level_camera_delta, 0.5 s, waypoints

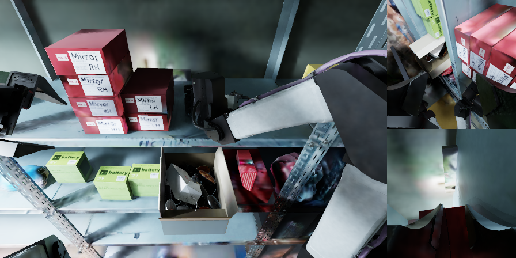R -12 293 540, -9 17 98, 2 99 -17, 39. L -278 232 297, 4 78 62, 14 -62 77, 86. Camera 338, 1 63 78, 100 -1 0

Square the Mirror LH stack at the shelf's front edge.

R477491550505447503500 L500500500500500500501
